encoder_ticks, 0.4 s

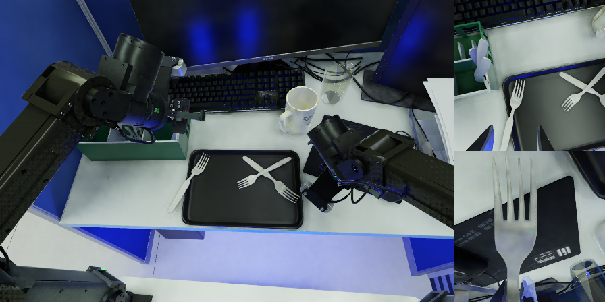R joints 35 86 60 -45 24 -106, 306 -180 109, 43 -17 -89, 64 75 18, 8. L joints -26 81 91 -65 -6 -14, 327 168 268, 50 -16 -85, -19 -98 7, 31. Camera -2 3 723, 49 11 -87, 7 -99 -9
2442,3027,2729,1540,2317,841,8,1758,2975,3085,1305,1983,1889,31

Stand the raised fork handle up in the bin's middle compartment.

2576,3013,2684,1649,2437,745,0,1575,3065,3141,1293,1787,1663,32
